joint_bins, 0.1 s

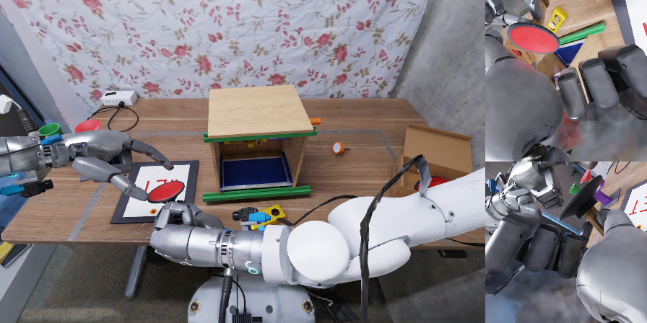R joints 2 -48 -106 -152 -137 17 26, 278 170 222, 90 44 -5, 43 -90 -7, 12, tips -53 -153 226, -54 -174 228, -20 -142 134, -1 -145 130, 17 -145 120. L joints 105 50 -48 -138 -21 7 -48, 298 202 268, -36 -57 -74, 92 -12 -36, 86, tips -88 119 215, -91 224 213, -35 150 115, -16 152 116, 7 157 113. Camera 42 28 609, 68 1 -74, 0 -100 -1

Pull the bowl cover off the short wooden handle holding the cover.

128 128 128 128 128 128 128 0 128 128 128 128 128 128 128 128 128 128 128 128 128 128 128 129 127 129 127 130 128 130 237 128 128 128 128 128 128 128 128 128 128 128 128 128 128 128
